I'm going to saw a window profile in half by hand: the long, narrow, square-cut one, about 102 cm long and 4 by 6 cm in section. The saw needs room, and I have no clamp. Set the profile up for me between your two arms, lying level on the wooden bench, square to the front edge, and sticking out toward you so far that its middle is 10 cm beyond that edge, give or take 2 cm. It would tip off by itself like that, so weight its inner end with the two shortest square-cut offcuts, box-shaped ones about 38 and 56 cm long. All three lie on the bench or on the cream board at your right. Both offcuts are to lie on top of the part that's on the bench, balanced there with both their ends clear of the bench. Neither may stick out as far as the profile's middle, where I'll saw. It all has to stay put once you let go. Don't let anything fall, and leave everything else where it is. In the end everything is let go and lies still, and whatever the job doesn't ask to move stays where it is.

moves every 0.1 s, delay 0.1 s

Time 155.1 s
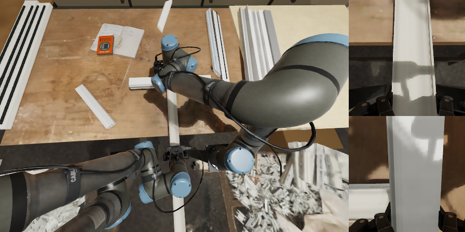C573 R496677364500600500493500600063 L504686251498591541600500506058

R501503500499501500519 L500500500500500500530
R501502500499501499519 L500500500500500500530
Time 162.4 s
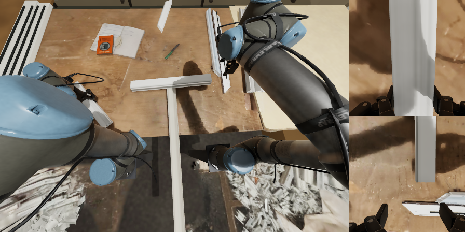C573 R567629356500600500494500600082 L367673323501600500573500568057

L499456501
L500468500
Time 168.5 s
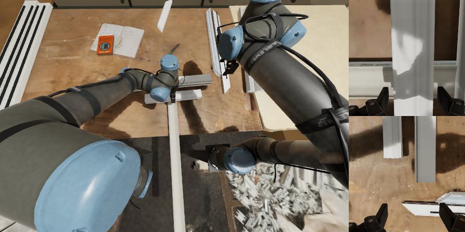C573 R567629356500600500494500600082 L500675337504600500494500600078

L500468500
L500455500
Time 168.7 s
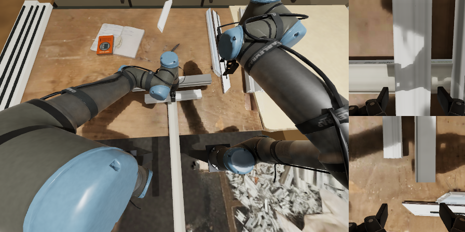C573 R567629356500600500494500600082 L500671337504600500494500600078

L500448500
L500446500
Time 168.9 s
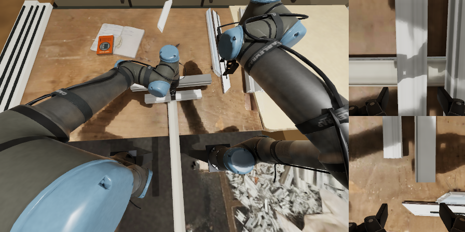C573 R567629356500600500494500600082 L500660337504600500494500600078

L500451500
L500464500
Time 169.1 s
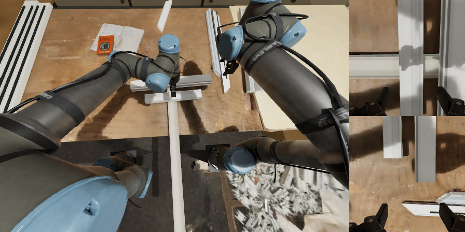C573 R567629356500600500494500600082 L500653337504600500494500600078

L500475500
L500489500
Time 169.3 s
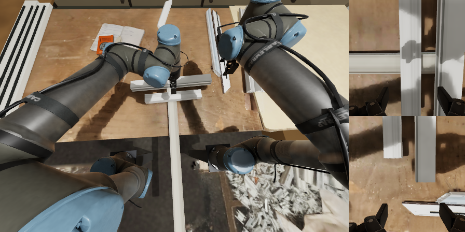C573 R567629356500600500494500600082 L500646337504600500494500600078

L500495500
hold
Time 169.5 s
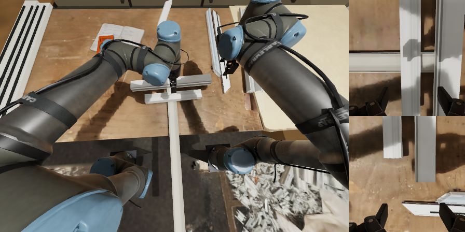C573 R567629356500600500494500600082 L500645337504600500494500600078

hold
hold
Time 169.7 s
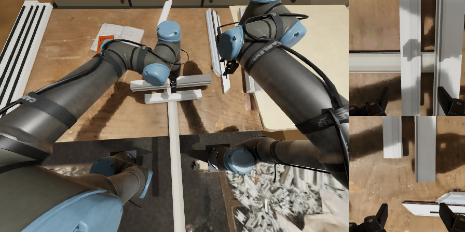C573 R567629356500600500494500600082 L500645337504600500494500600078

hold
hold
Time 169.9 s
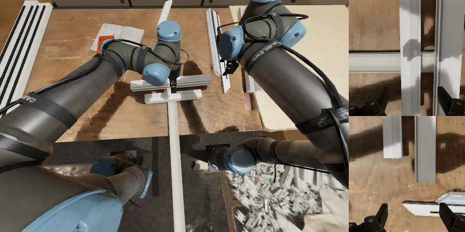C573 R567629356500600500494500600082 L500645337504600500494500600078

hold
hold
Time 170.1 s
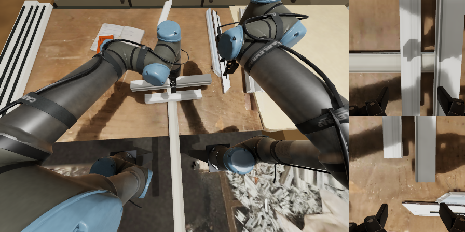C573 R567629356500600500494500600082 L500645337504600500494500600078

hold
hold
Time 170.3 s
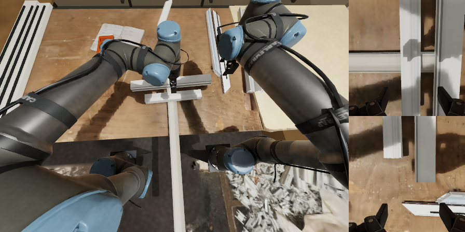C573 R567629356500600500494500600082 L500645337504600500494500600078

hold
hold
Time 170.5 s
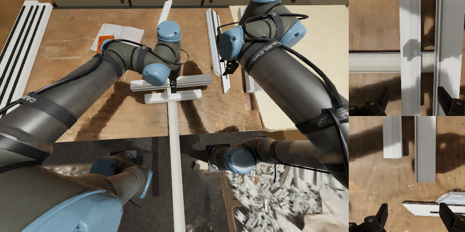C573 R567629356500600500494500600082 L500645337504600500494500600078

hold
hold
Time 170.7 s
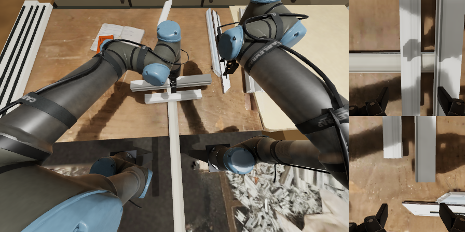C573 R567629356500600500494500600082 L500645337504600500494500600078

done
